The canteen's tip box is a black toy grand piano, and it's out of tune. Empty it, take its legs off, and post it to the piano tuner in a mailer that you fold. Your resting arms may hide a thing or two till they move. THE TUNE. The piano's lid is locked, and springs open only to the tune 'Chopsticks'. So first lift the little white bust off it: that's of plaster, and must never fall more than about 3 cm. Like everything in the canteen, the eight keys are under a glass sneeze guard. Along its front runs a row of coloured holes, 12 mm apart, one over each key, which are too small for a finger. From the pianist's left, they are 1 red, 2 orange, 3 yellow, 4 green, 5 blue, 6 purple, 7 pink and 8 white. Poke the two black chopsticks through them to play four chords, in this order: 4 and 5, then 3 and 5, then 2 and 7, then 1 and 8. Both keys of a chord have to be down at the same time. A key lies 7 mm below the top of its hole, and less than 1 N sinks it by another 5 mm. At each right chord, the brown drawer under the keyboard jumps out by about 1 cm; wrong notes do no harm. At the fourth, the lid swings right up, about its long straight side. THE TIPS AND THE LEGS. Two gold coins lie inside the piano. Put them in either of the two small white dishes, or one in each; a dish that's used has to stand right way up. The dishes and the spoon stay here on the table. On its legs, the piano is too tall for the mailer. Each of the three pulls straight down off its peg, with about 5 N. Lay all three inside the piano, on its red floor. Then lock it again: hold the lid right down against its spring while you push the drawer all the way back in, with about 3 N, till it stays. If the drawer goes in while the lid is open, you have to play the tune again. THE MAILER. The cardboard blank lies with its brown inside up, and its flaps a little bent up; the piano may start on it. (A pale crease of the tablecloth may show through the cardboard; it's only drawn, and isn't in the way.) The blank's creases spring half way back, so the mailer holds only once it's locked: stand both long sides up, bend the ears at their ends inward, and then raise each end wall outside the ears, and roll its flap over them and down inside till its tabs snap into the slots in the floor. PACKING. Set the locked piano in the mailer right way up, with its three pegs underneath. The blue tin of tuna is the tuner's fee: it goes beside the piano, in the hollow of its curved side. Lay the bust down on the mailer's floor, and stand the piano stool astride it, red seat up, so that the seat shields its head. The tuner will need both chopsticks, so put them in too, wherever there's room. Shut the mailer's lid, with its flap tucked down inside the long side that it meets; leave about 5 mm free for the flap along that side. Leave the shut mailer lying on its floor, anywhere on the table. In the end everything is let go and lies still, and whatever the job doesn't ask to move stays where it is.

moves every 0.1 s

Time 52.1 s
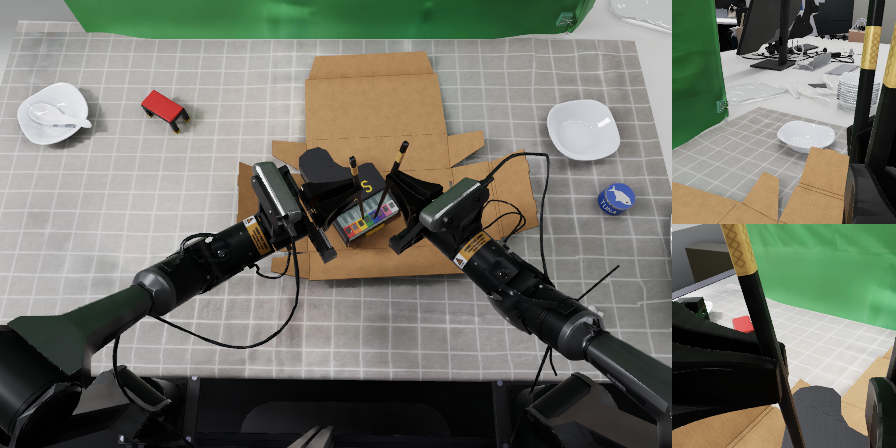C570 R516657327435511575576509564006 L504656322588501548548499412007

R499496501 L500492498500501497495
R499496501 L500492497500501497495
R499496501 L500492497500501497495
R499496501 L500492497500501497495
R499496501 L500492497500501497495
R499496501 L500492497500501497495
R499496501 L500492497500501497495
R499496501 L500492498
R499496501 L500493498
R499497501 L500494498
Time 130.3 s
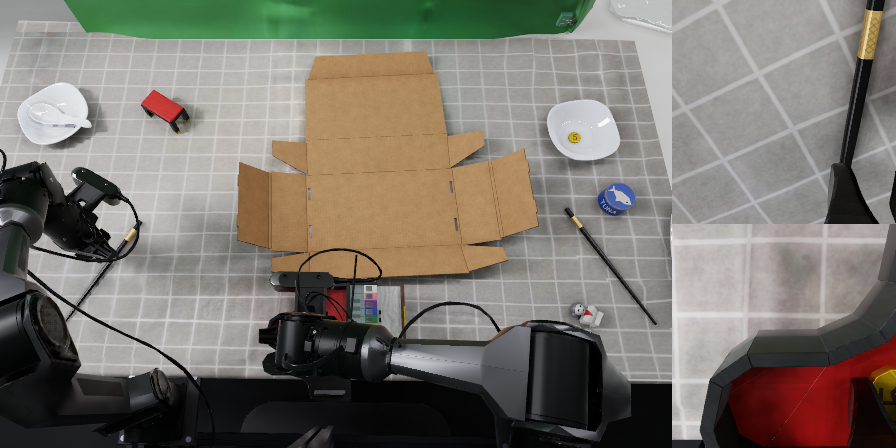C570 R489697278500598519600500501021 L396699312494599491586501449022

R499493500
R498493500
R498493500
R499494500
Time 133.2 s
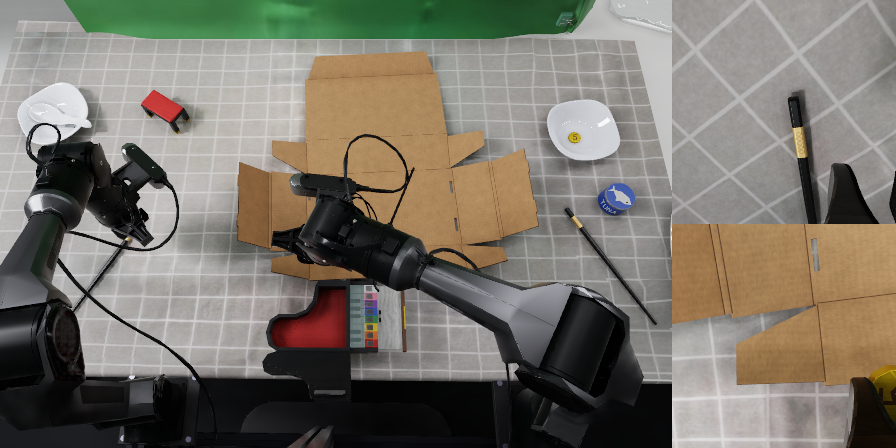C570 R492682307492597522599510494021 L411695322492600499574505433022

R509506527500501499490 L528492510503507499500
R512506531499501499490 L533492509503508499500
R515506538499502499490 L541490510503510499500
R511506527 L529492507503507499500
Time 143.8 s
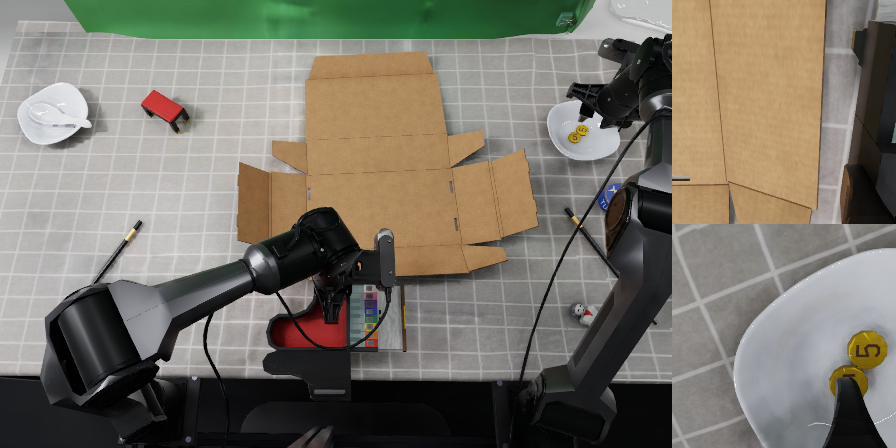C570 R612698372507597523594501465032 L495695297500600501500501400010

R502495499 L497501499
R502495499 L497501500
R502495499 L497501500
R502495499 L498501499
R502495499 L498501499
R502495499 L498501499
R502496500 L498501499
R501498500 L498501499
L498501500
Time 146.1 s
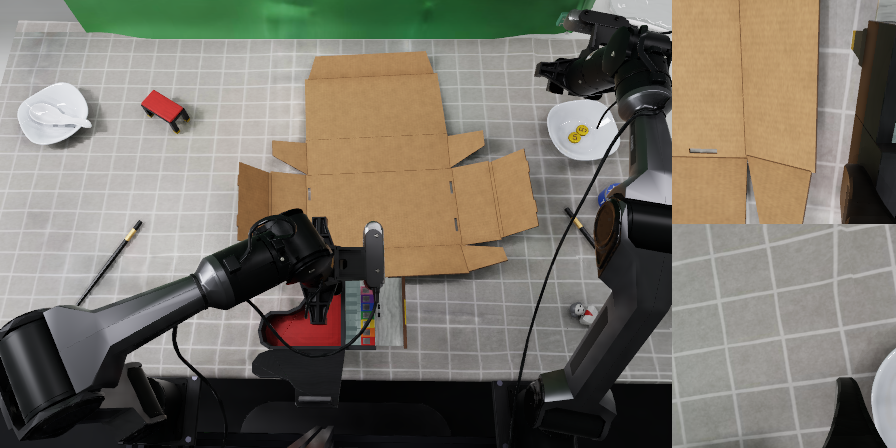C570 R593685381500589545599508486032 L493682297512599509502509400010

R463482511511491501500 L503480504501485494491
R472486508509493501500 L503481504501488495491
R470485507509493501500 L503482504501488495491
R467484507510492501500 L503482505501486494491
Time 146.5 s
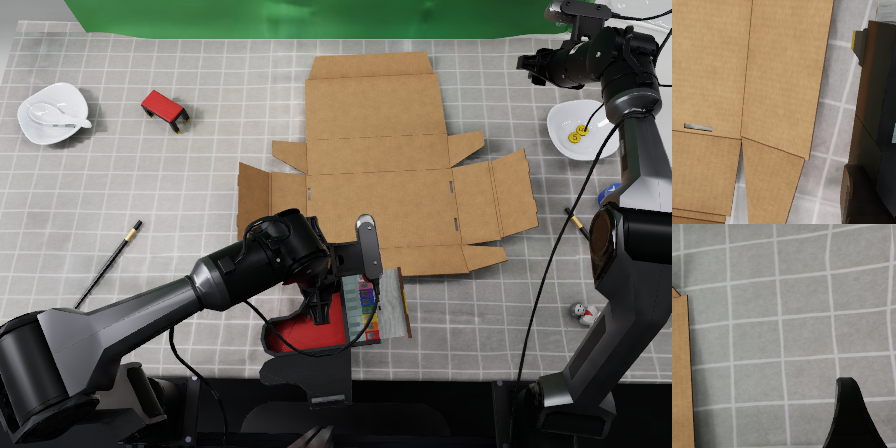C570 R583679384495584554599510495032 L492681297511599509515508401010

R463480507511491501500 L504482505501484493491
R471485506509493500500 L505483504502487494491
R470484504509493501500 L504483505502487494491
R468482503510493501500 L503484505501486494491
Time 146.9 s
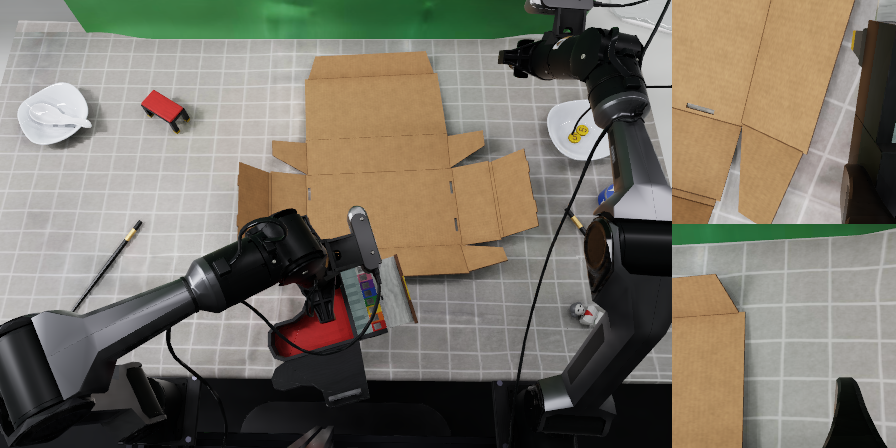C570 R574673386489578561599510504032 L491680297511599511529507404010

R463478502511492501500 L502484504501484494491
R472484502509494501500 L503485503501488494491
R471483501509494501500 L502485504501487494491
R469482499510494501500 L502486504501486494491
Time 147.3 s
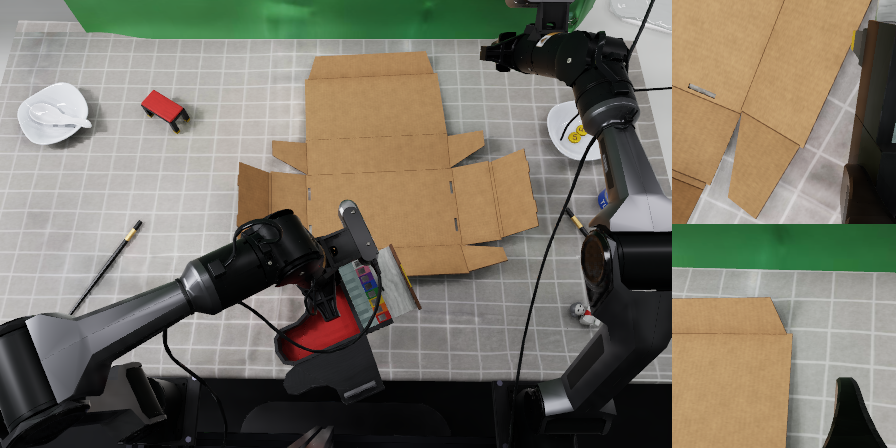C570 R564666386483571568599511513032 L491679297511599511541506409010

R465478498512493502500 L501486504501483494491
R473483499509495501500 L502486504501487494491
R472482498509495502500 L502486504501487494491
R470480496510495502500 L502486504501486494491
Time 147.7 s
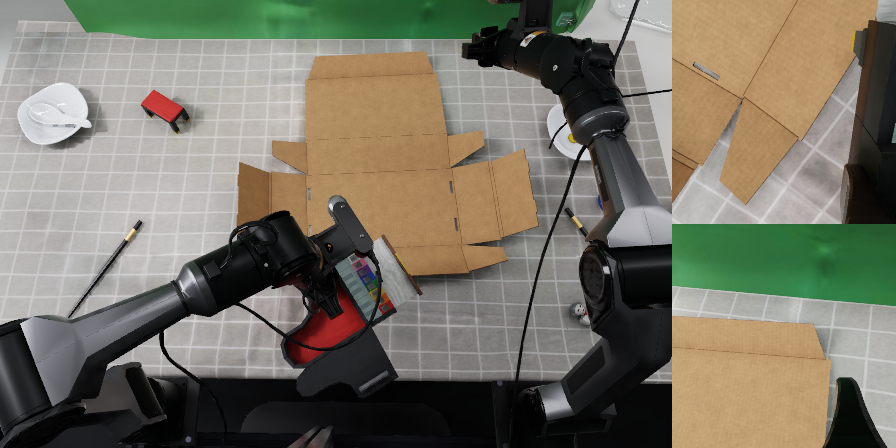C570 R555659386478564574597510520032 L490679297511599512554504416010

R466476494512494502500 L501486505501483494491
R474483496509495501500 L502486505501487494491
R474482494509495502500 L502486505501487494491
R472480491510495502500 L501486505501486494491
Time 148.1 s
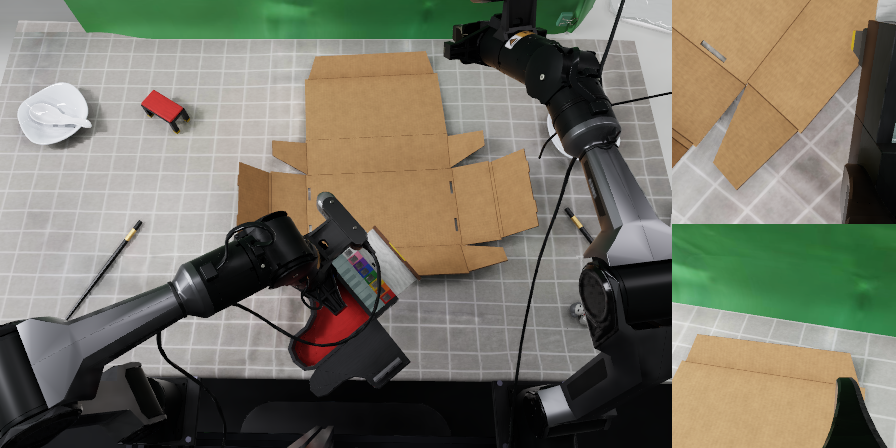C570 R546652384472555579596510528032 L489678297511599513565503424010

R468476489512495503500 L501486505501484493491
R475482492510496502500 L502486505502487494491
R476481491510496502500 L502486505502487494491
R475480488510496502500 L502486506502486493491
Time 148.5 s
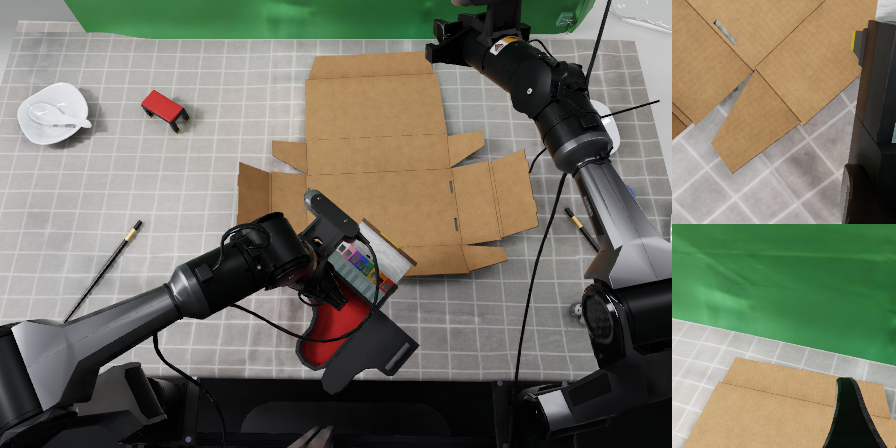C570 R537645381466545583594508534032 L488678297510599513575501434010

R471475484512496503500 L502486505501484493491
R478481488509497503500 L503486505502488493491
R479481487509497503500 L503486506502487493491
R478480484510497503500 L503486506502486493491
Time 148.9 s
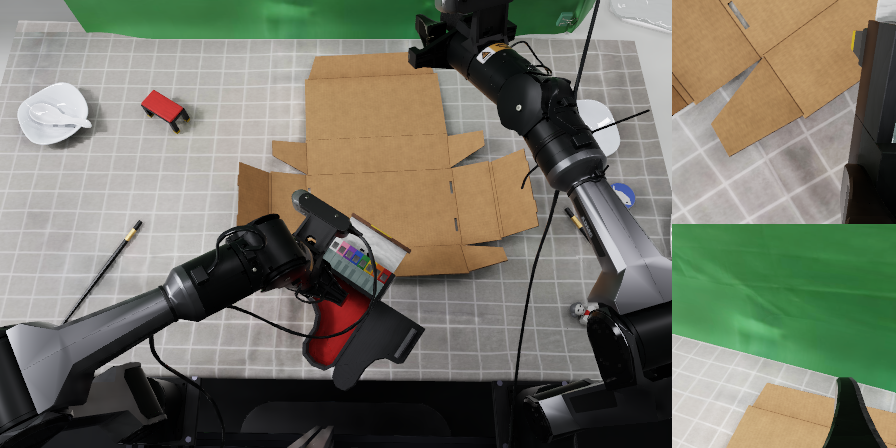C570 R529637377461535585592507539032 L487678296510599514583499445010

R475477480512497504500 L502485506502483493491
R480483485509498503500 L503485506502487493491
R483482483509498503540 L503486506502487493491
R482481479509498504540 L503486506502485493491
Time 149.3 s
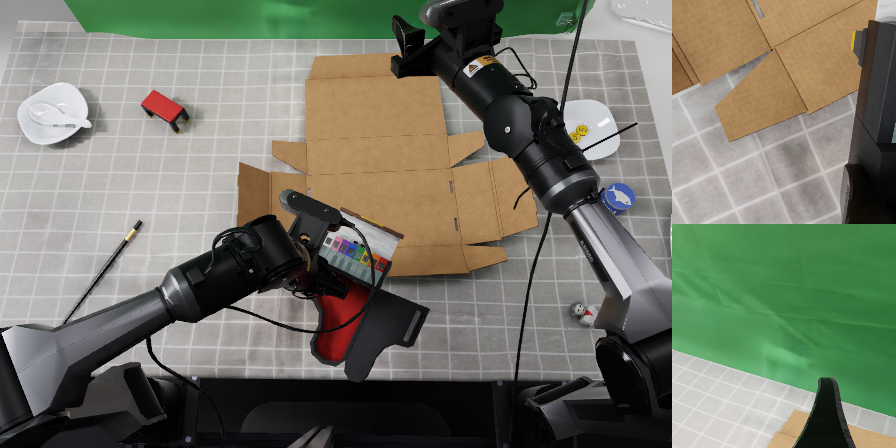C570 R522630371457524587590506543057 L486678296510598514590497457010

R480478475511498504540 L502486506502483493491
R480479474511498505521 L501485506502480492491
R484481475510499504508 L500485506502477491491
R486483472510499504500 L500485506501477491491
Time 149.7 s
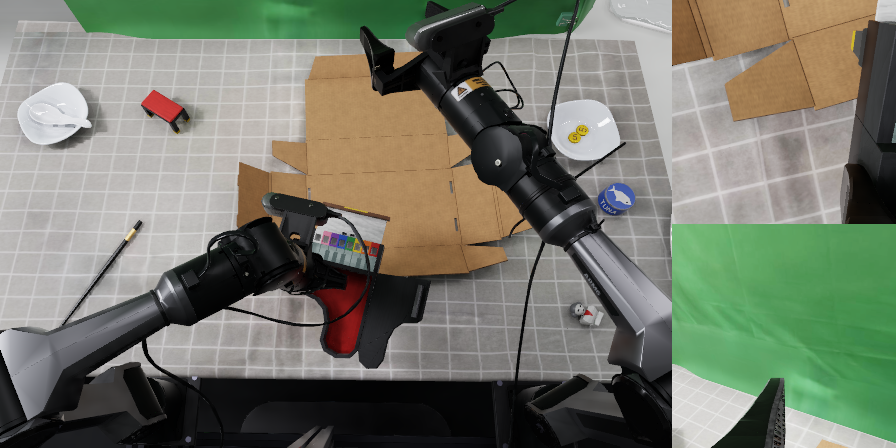C570 R516622362453512588588505546087 L484677296509598515597494477010

R486482467510499505500 L501486507501477491491
R488485471509500505500 L502486507502482492491
R492489469508500505500 L502486507502483492491
R494492465507501505500 L502486507503484492491
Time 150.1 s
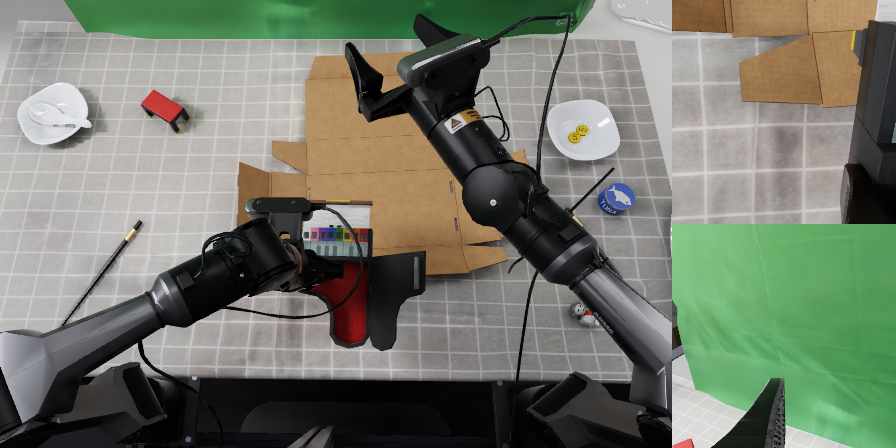C570 R511617351451500587587506549087 L483677296509598516600491497010

R494492460508501505500 L502486507503483492491
R496495473506501503500 L503486507503487493491
R501502473504502502500 L504485507503487492491
R503508468503502501500 L503485507503486492491
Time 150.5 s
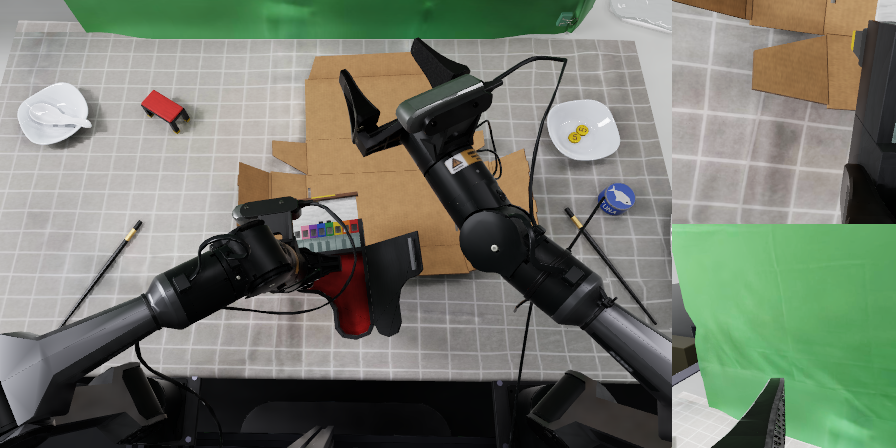C570 R510614340451492587587506549087 L482677296509598516599489512010

R503512460503502501500 L502485508503484492491
R503509473502502501500 L504486508504488493491
R505515476501502499500 L503486508504488493491
R506522474500502497500 L503486507503487492491
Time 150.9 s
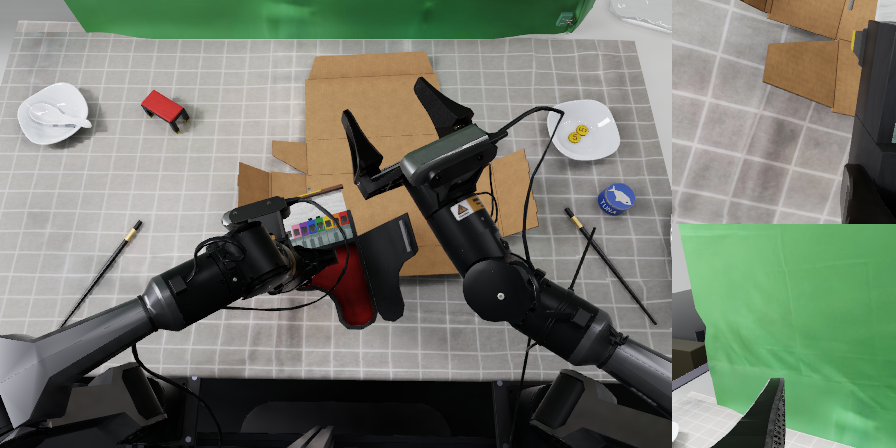C570 R510617329452490587587506549087 L481677296508598517596487525010

R506529468500502496500 L503486507503485492491
R505522478500502497500 L504486508504488492491
R506525481499501495500 L504486508504488492491
R506529479498500493500 L503487508504487492491
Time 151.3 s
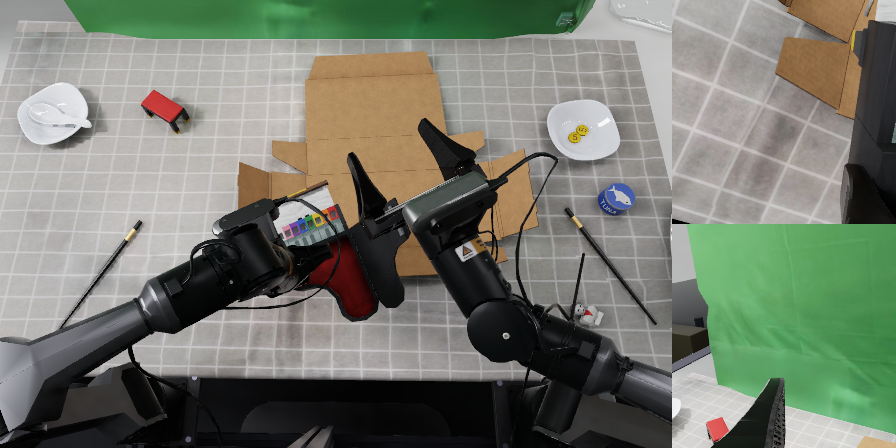C570 R512624321452493587588504548087 L480677296508598518591486538010

R506536475498500492500 L504486509504484491491
R504528482498500493500 L505486509504488492491
R504530484498500492500 L505486510504488492491
R504533482498498490500 L505487510504487492491
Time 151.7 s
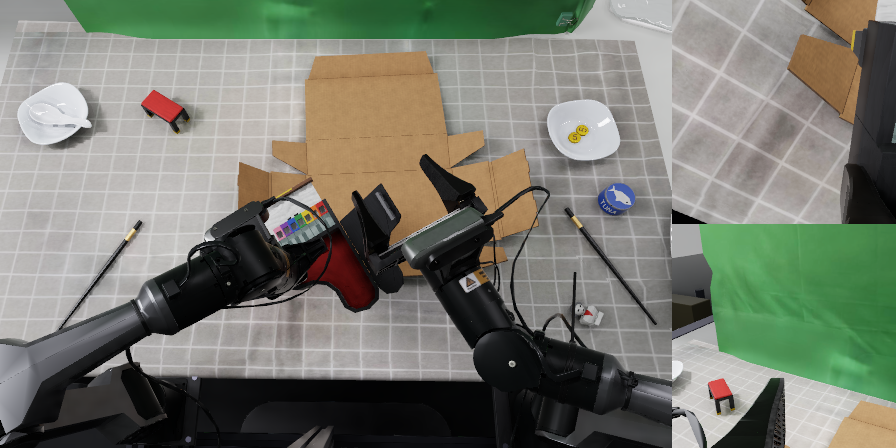C570 R513634314450499587587499550087 L480677296508598518585484550010

R504540478498497488500 L504487509504484491491
R504530484499498491500 L505486509505488492491
R503531485499498490500 L505488510505488492491
R503534484499497489500 L504490510504487492491
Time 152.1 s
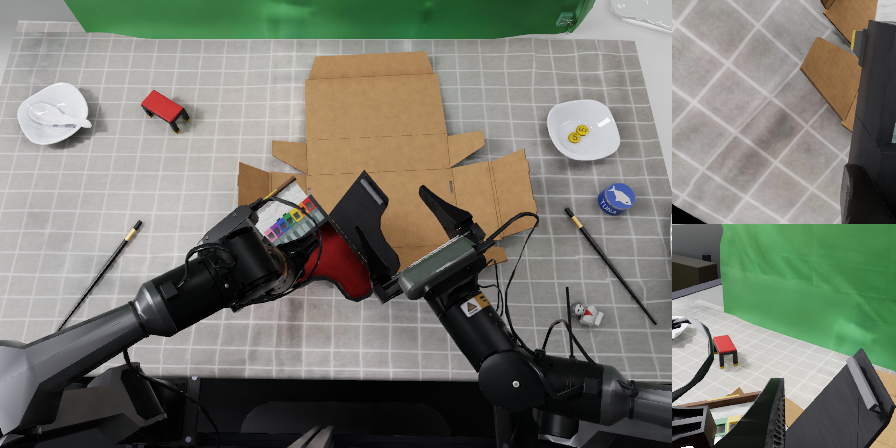C570 R514644308447507585584491553087 L479678296507598519577483562010

R502541481498495487500 L504491509504485491491
R502531486499497490500 L505490509504488492491
R501531486499496489500 L507488510505493493491
R501532485499494488500 L508486510505497494491
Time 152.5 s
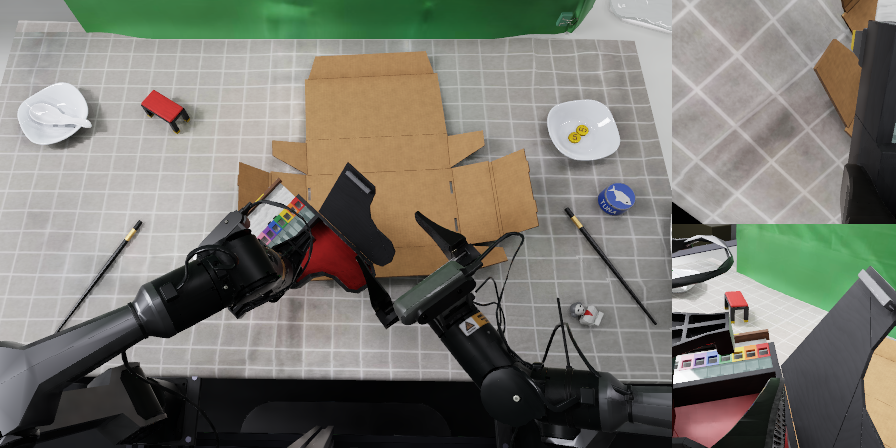C570 R514653303444514582581485557087 L478679296507598519569482570010

R500536484499493487500 L508486510506499494491
R500529487499495489500 L507486510505499494491
R498525488499495491500 L507486510505499494491
R497523489499495491500 L507486510505500494491
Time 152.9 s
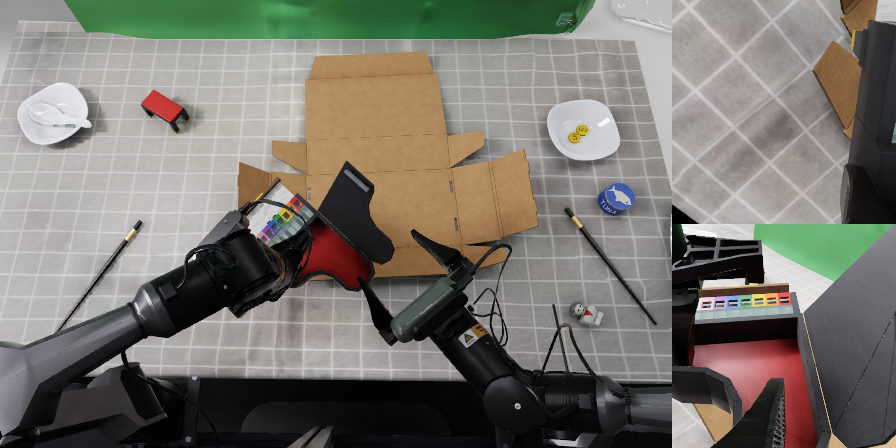C570 R514660299441521578575478562087 L478679296507598519568481571010

R497523490499495491500 L508486509505500495491
R497522491499495492500 L508486509505500495491
R497520492499496493500 L509486508505500494491
R498518493499496493500 L508486508505500494491
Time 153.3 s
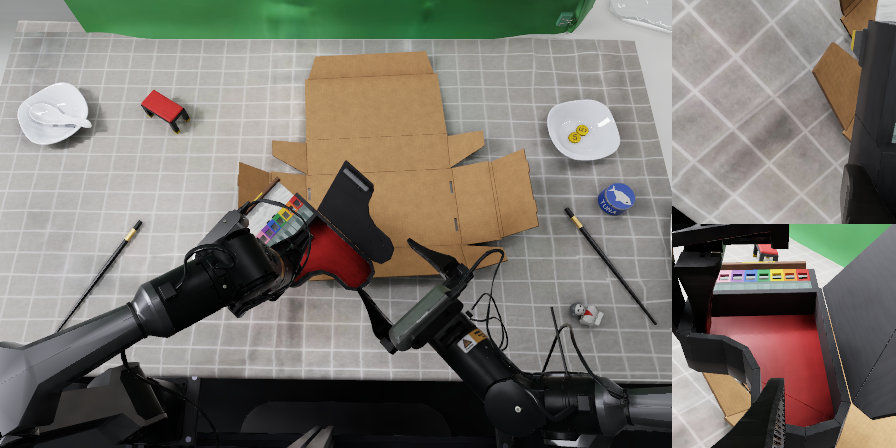C570 R514665296439525575571476566087 L478679296507598519568481571010

R497517493499496494500 L508486508505500495491
R498517493499496493500 L509486508505500495491
R498517493499497493500 L508486508505500495491
R498515494500497494500 L508486509505500495491
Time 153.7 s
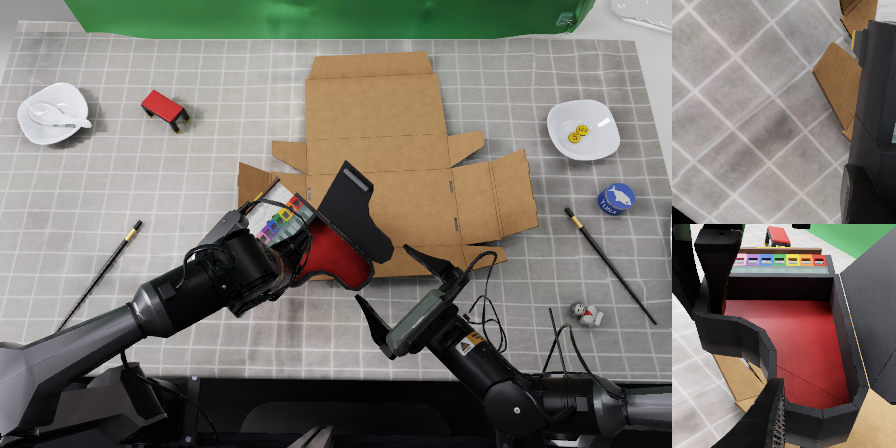C570 R513667295438528573568474568087 L478679296507598519568481571010

R499513496500498495500 L508486509505500495491
R500511498500499496500 L508486509505500495491
R500509498500499497500 L508486509505500495491
R500509498500499497500 L508486509505500495491
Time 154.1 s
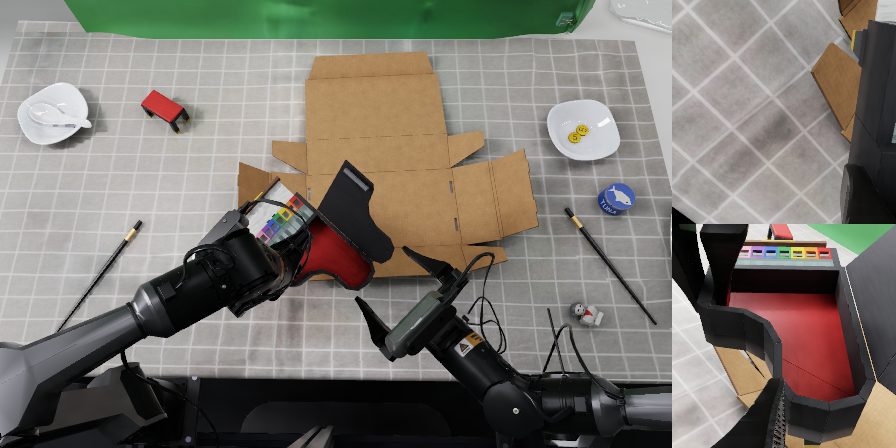C570 R513668295438529573568474569087 L478679297507598519568481571010

R500509498500499497500 L508487508505500495491
R500509498501499496500 L506490506504500496491
R500509498501499496500 L504494503502500497491
R499507498 L502497502
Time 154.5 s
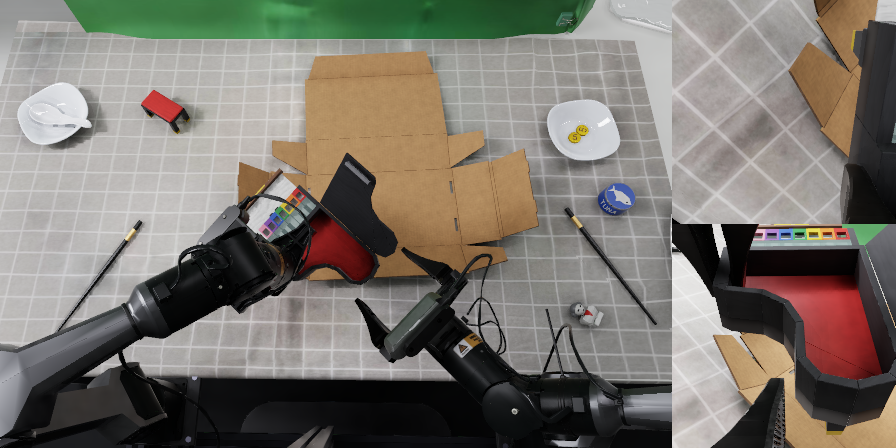C570 R513669294438530572567473569087 L479677298510597523567476570010

R500505499 L502497501
R500504500 L502497501
R501504500 L502498501
R501504500 L502498501
R501504500 L502498501
R501504500 L502498501
R501504500 L502498501
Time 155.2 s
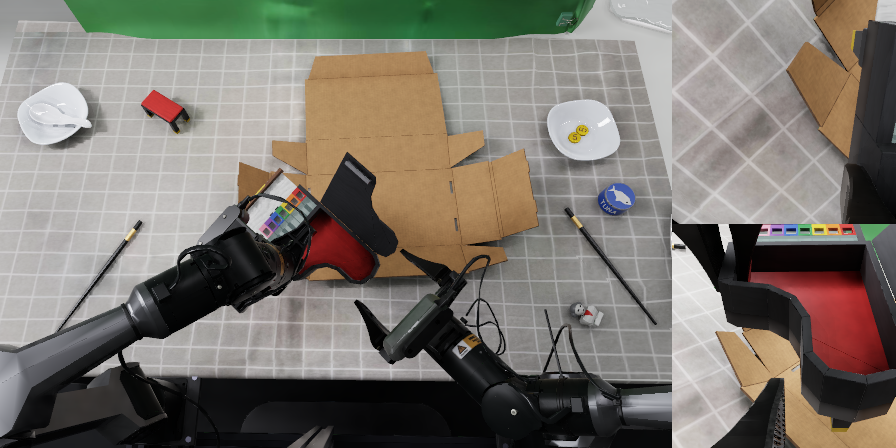C570 R513669294438530572567472569087 L479676298511597523567476570010

R501503501 L502498501
R501502501 L501498500
L501498500
hold
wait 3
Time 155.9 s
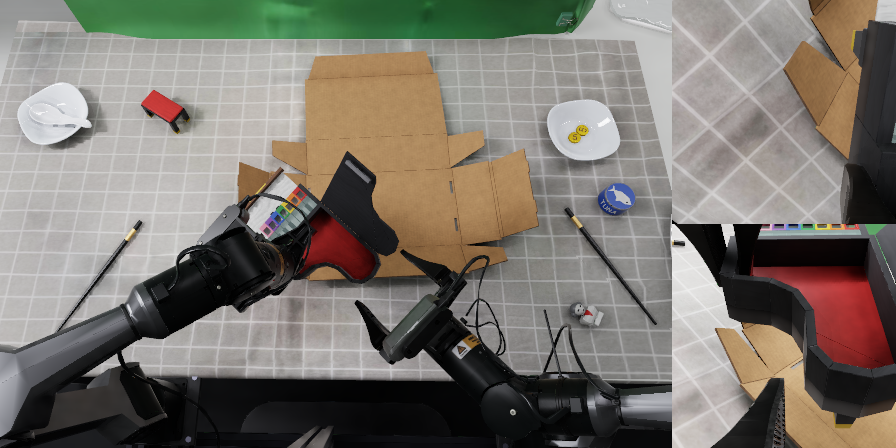C570 R513670294438531572566472569087 L480676298511597523567475570010

hold
hold
hold
hold
R492503507499500500500
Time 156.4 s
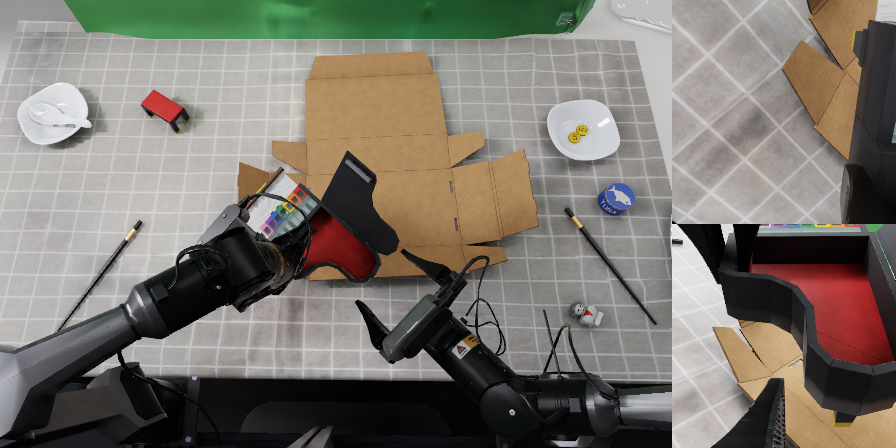C570 R513670294438531573566470569087 L480676299512596524567475570010

R486507513
R486506511
R484503509497499502500
R484503509497500501500
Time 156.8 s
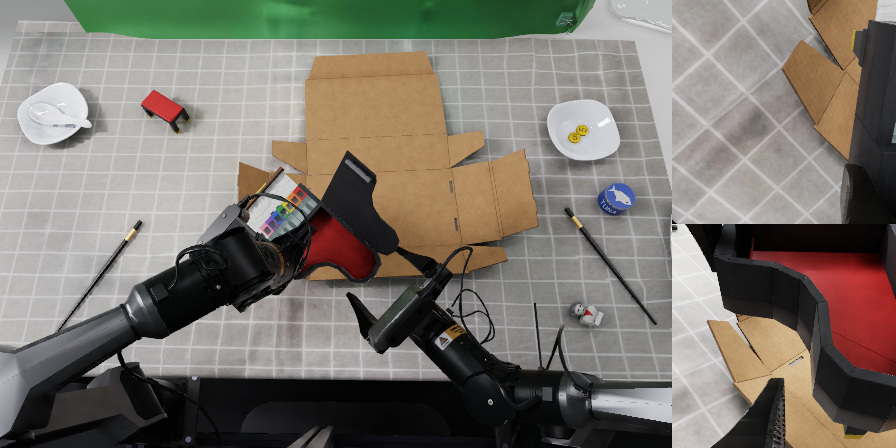C570 R509674298439533572565469569087 L480676299512596524567475570010

R485502510497501502500
R487501509497500502500
R489500508498500502500
R490500507
